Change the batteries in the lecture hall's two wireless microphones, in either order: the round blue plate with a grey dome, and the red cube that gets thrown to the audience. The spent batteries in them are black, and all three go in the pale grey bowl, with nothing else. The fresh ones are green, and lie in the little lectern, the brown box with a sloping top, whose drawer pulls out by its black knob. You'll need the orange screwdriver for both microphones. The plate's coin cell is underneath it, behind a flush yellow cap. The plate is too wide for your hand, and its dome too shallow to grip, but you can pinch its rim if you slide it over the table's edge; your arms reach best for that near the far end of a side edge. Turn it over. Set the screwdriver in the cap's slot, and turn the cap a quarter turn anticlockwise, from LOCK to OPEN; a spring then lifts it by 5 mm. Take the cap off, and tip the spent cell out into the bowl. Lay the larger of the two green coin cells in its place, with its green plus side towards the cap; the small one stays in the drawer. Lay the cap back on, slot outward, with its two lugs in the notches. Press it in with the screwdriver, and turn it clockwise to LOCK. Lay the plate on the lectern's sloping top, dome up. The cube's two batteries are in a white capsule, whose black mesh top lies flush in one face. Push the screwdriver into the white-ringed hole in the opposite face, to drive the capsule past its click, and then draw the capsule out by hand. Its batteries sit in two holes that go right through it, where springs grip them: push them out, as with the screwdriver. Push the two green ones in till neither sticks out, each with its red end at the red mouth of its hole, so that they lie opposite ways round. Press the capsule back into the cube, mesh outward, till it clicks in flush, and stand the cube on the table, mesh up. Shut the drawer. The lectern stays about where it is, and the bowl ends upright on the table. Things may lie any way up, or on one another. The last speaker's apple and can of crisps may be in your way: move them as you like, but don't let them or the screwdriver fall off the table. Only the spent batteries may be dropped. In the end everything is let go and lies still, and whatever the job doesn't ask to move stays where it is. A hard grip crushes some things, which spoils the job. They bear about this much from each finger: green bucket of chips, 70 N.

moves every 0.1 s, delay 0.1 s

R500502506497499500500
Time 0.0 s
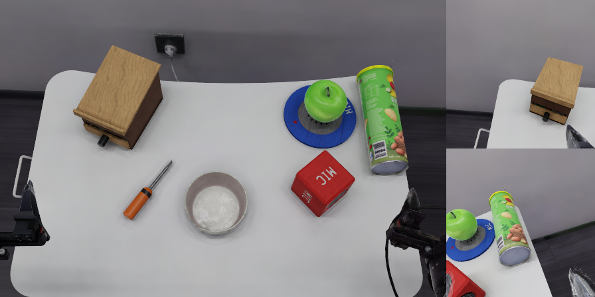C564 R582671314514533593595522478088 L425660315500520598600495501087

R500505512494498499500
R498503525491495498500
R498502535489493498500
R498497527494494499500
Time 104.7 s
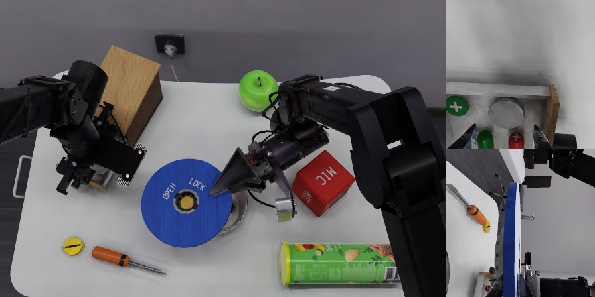C564 R498685321416515448485401495008 L446709343502600506460506408038

L500492499
L500494499
L500497499
hold
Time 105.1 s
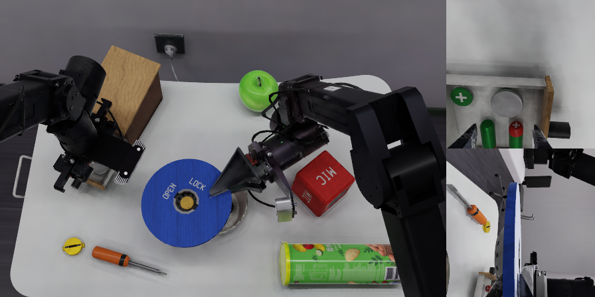C564 R498685321416515448485401495008 L445706343502600506460506408038

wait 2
L501504500500501500500
L500508499
L500513499
L499518499
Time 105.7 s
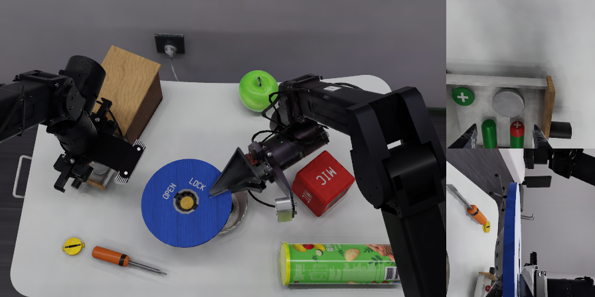C564 R498685321416515448485401495008 L446706343502600506460507408038

L499514499
L500511500
L500511500
L500512499
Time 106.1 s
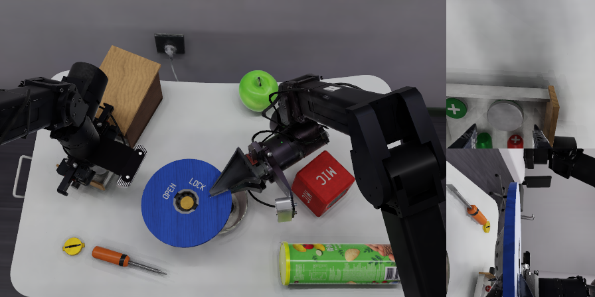C564 R498685321416515448485401495008 L446710343502600506460507408038

L500511499
L500511500
L500511499
L500508499
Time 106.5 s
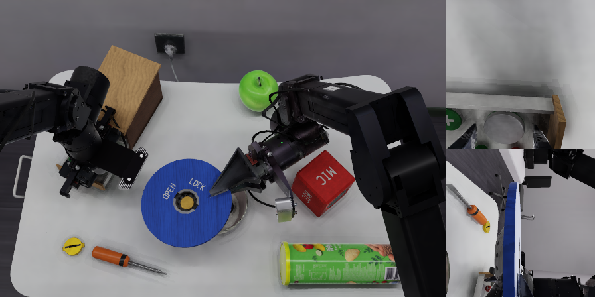C564 R498685321416515448485401495008 L446713343502600506460507408038

L500508499
L500510499
L500510499
L500509498
L499509498
L499509498
L499509498
L500509498
L500509498
L499509498
L499507498
L499504498
L499498498
L499492497
L499488497
L500487499
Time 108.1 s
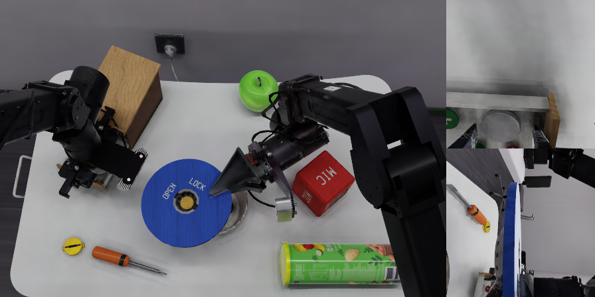C564 R498685321416515448485401495008 L446712343502600506460506408038

L500488500
L499488499
L499491499
L499494499
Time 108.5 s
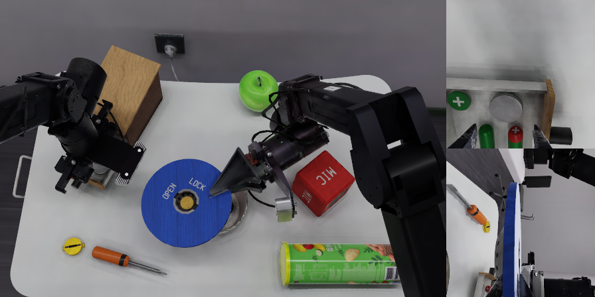C564 R498685321416515448485401495008 L446706343502600506460506408038

L500498499
hold
hold
hold
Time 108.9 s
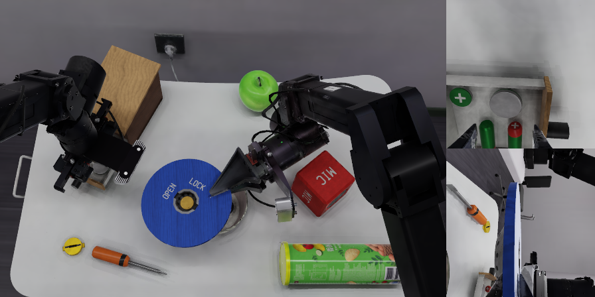C564 R498685321416515448485401495008 L446706343502600505460506408038

L500501500
L500502500
L501506500
L501511501
L501514500
L500515499
L500511500
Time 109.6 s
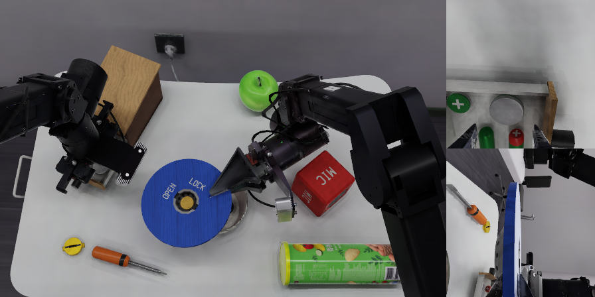C564 R498685321416515448485401495008 L446708343503600506460506408038

L500510500
L500511499
L500512499
L500509499
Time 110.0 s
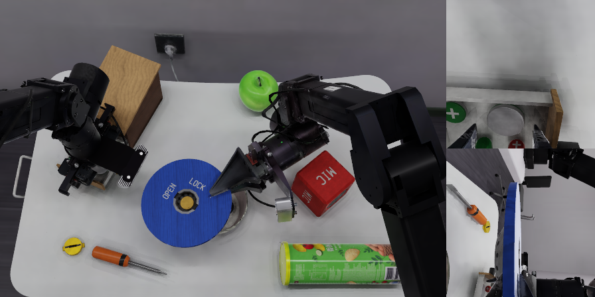C564 R498685321416515448485401495008 L446712343503600506460506408038

L500507499
L500508499
L500507499
L500505499
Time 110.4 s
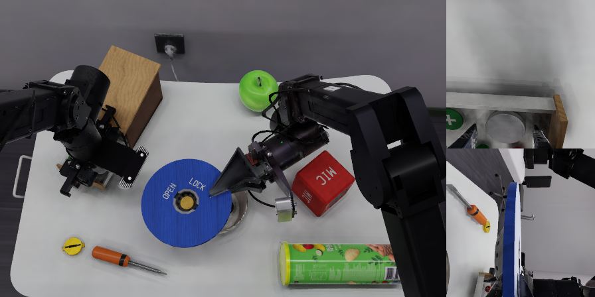C564 R498685321416515448485401495008 L446713344503600506460507408038

L500505498
L500505498
L500505499
L500505499
L500505499
L500505499
L499505498500501501495
L499505497500501501495
L499505496
L498504495
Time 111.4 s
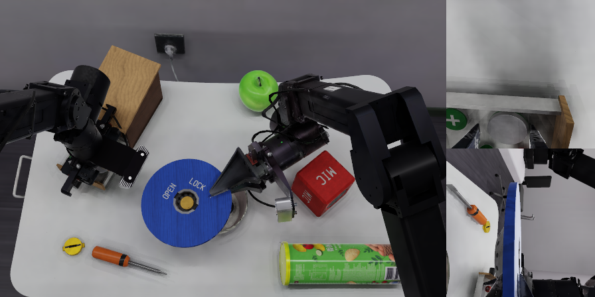C564 R498685321416515448485401495008 L446713344503600508460508409034

L498504494
L498504495
L498504494
L498504494
L498504495
L498504494
L498504494
L498504495
L498504494498501501488
L498504494498501501488
L499503496499500501493
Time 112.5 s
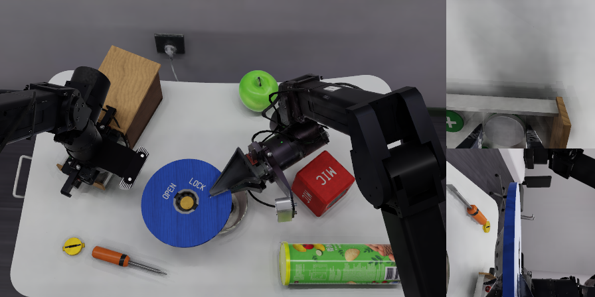C564 R498685321416515448485401495008 L446713344503600507460508409029

L499503497499500501493
L499503497499500501493
L499503497
L499503497
